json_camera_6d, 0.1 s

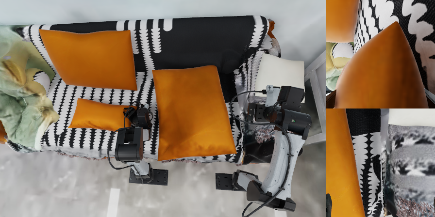R 404 9 768, 12 -12 99, 99 4 -12, 98. L -209 28 1112, -68 -37 63, 36 59 73, 74. Camera 1067, -12 -36 -93
{"right": {"position": [0.404, 0.009, 0.768], "rotation": [0.029, -0.992, -0.126, 0.992, 0.044, -0.117], "gripper": 0.098}, "left": {"position": [-0.209, 0.028, 1.112], "rotation": [0.641, -0.719, 0.268, 0.355, 0.587, 0.727], "gripper": 0.074}}

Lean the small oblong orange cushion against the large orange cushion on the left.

{"right": {"position": [0.404, 0.009, 0.768], "rotation": [0.029, -0.992, -0.126, 0.992, 0.044, -0.117], "gripper": 0.098}, "left": {"position": [-0.223, 0.007, 1.075], "rotation": [0.644, -0.729, 0.230, 0.370, 0.561, 0.741], "gripper": 0.033}}
